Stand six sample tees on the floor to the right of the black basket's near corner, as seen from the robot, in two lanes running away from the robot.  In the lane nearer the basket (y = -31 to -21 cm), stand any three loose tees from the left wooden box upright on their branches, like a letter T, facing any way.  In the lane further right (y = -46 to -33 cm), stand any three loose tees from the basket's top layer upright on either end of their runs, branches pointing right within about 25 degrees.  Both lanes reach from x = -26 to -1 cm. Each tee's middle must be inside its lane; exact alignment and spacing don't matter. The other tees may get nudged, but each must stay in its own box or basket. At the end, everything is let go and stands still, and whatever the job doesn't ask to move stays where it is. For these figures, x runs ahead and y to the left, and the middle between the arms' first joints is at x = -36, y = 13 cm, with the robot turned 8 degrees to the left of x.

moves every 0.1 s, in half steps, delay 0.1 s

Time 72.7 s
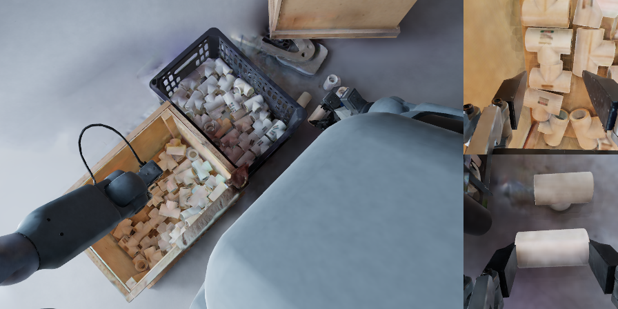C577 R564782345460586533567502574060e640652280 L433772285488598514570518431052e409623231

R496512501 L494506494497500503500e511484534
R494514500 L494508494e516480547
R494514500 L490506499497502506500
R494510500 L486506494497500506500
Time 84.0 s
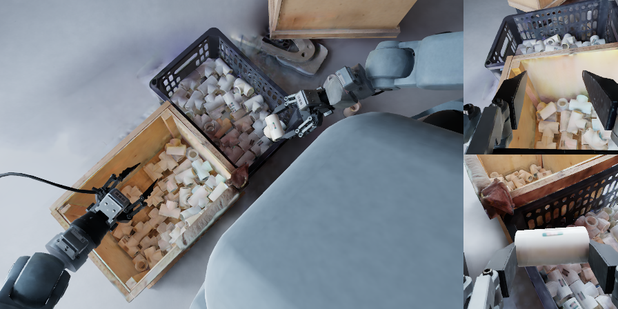C577 R529719312423560478479508597060e643612309 L456704286553548570573516433052e410607164

R558528510500530486490
R559530514500530486490
R557530514500528489490
R557534517499528490490
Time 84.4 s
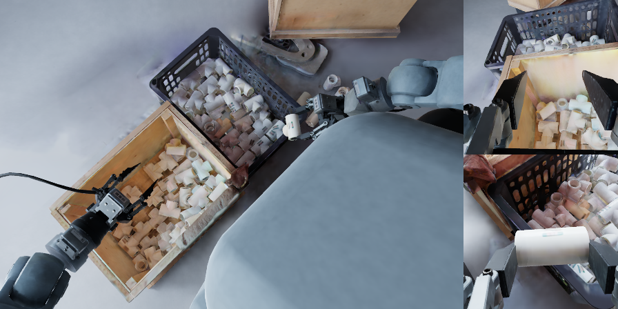C577 R539725316426567495501509600060e648610296 L456704286553548570573516433052e410607164

R558538515497526489490e513508445
R561542518499526487490e510512448
R555542521499526490490
R552542521499524490490
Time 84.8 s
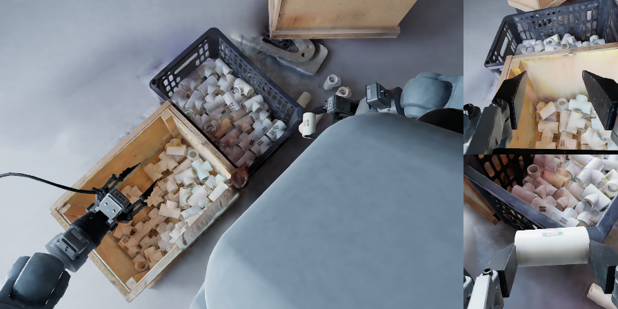C577 R551734320432573507520509598060e650611287 L456704286553548570573516433052e410607164

R552546521499526490490
R550548521499526490490
R550548518499524490490
R544550518499522490490
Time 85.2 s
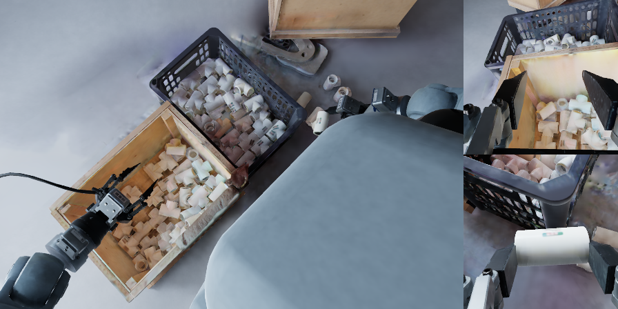C577 R560743325440578518537508593060e650614283 L456704286553548570573516433052e410607164

R542556517497522492490
R540556517499522493490e499542476
R535560515500522492490e496550473
R531564514500522492490
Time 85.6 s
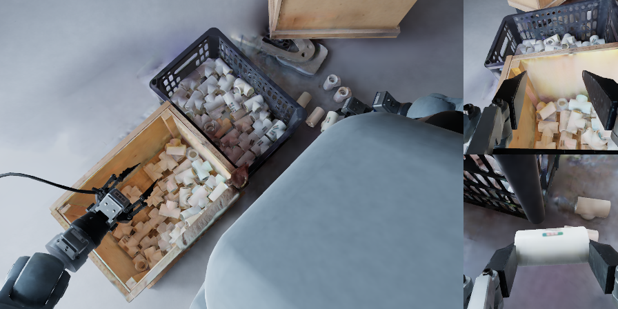C577 R568755329448582526552506585060e650621279 L456704286553548570573516433052e410607164

R525564511499520493490
R520568508499518493490
R513572507499516493490
R510568504499514496490
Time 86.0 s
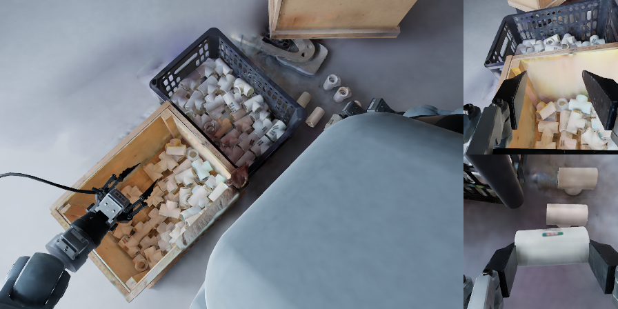C577 R573768331457585531562503578060e648631276 L456704286553548570573516433052e410607164

R506540503500508497490
R503534500
R497534500500502500490
R499538499499504499490
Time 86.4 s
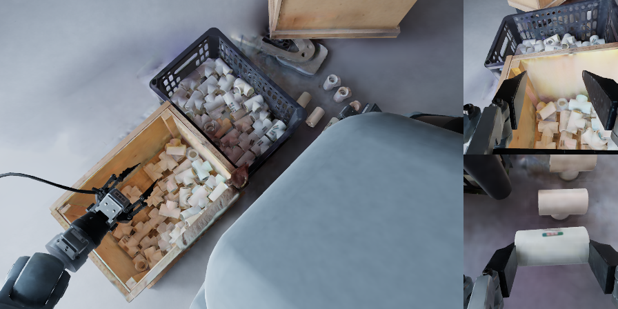C577 R574776332459585533565502576060e646639275 L456704286553548570573516433052e410607164

R499530499
R497524500
R499520501
R497512500
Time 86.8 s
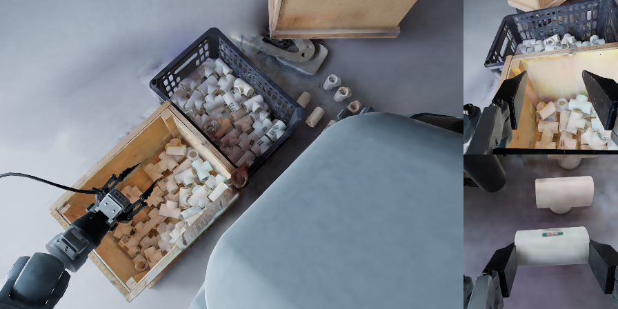C577 R574781332460586533566502575060e644643275 L456704286553548570573516433052e410607164

R496510499
R496510499
R496512499
R496514499e493516490
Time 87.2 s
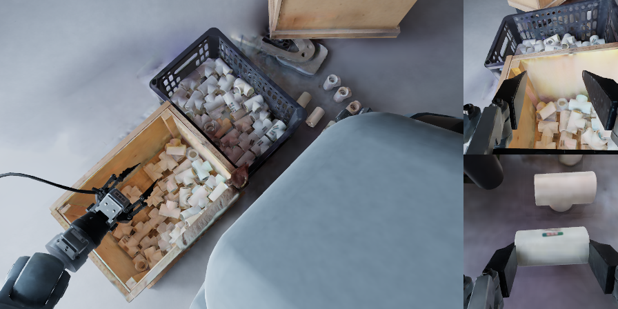C577 R574783332460586533566502575060e643645275 L456704286553548570573516433052e410607164

R494512497e493514490
R497506500
hold
hold
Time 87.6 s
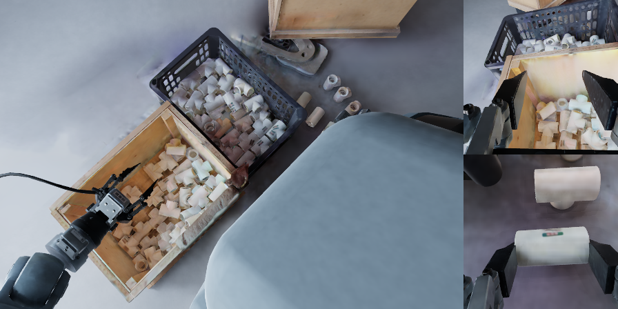C577 R574785332460586533566502575060e643647274 L456704286553548570573516433052e410607164

R497500500
R497500500
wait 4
R499506499
R499512499
R499510499500502500520
R500504500500502500520
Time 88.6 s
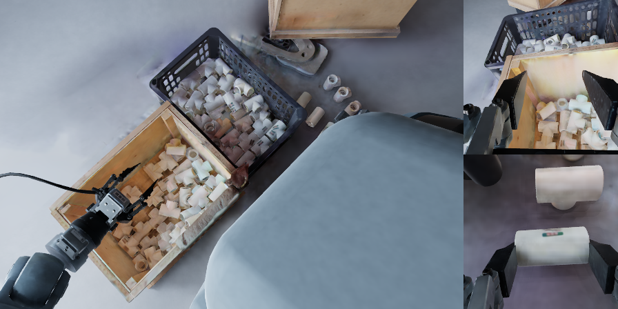C577 R573786332460585533567502575060e642648274 L456704286553548570573516433052e410607164

R501502501500502500518
R503500500500500500507
R510480493
R520458486
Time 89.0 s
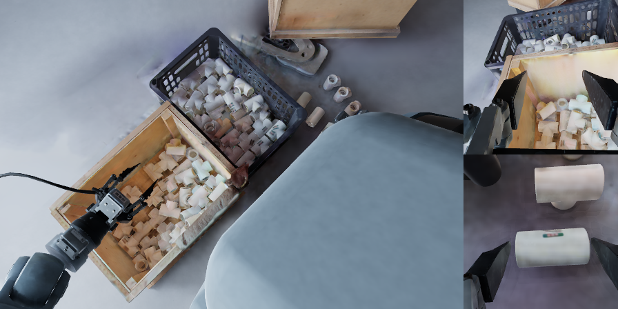C577 R574785331460585533567502574079e643646273 L456704286553548570573516433052e410607164

R525436489
R524424493
R523408497
R524396496
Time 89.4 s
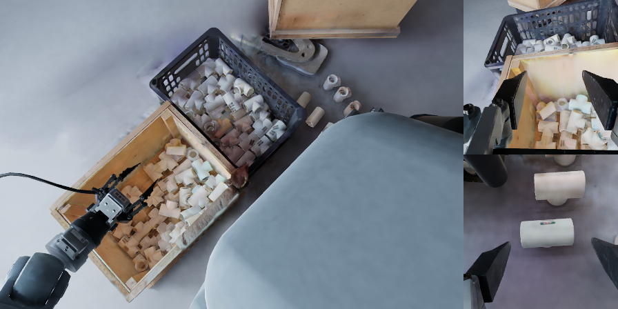C577 R579771329460585533567502574079e647632272 L456704286553548570573516433052e410607164

R524392496
R523392494
R523392497e506402463
R523392497e497408449
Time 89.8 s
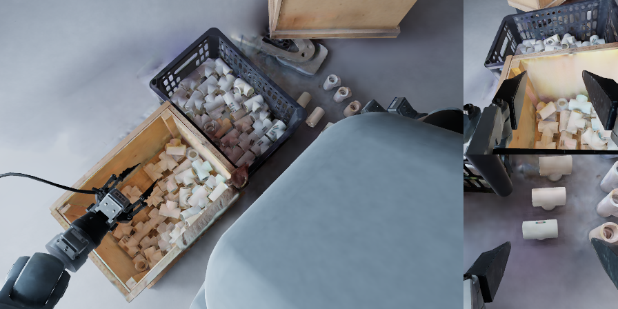C577 R584750328460585533567502574079e650614268 L456704286553548570573516433052e410607164

R516436499
R504476501
hold
hold
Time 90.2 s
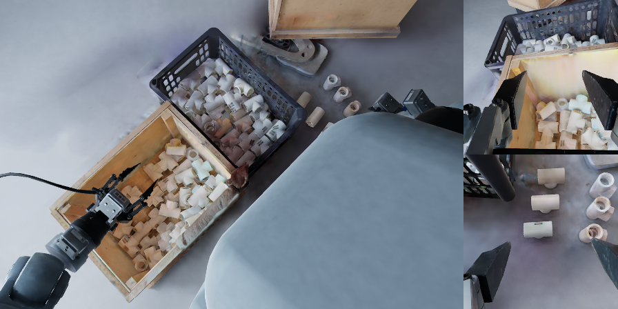C577 R586742328460585533567502574079e650606263 L456704286553548570573516433052e410607164

hold
hold
hold
hold
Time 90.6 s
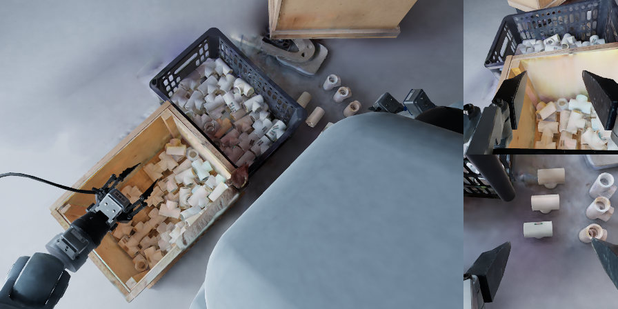C577 R586742328460585533567502574079e650605263 L456704286553548570573516433052e410607164

hold
hold
hold
hold
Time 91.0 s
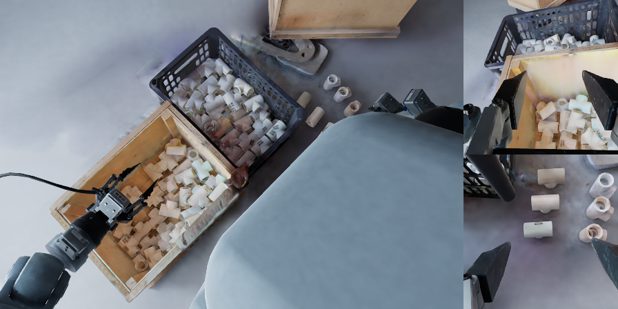C577 R586742328460585533567502574079e650605263 L456704286553548570573516433052e410607164

hold
hold
hold
hold
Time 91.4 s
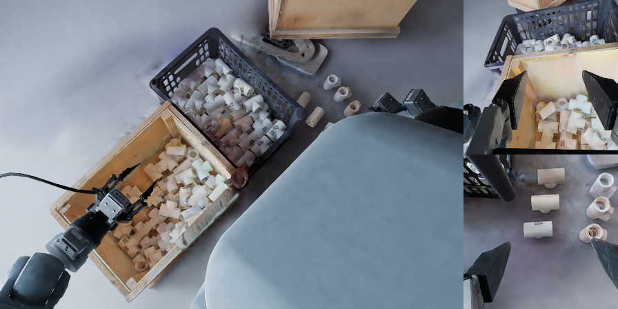C577 R586742328460585533567502574079e650605263 L456704286553548570573516433052e410607164

done
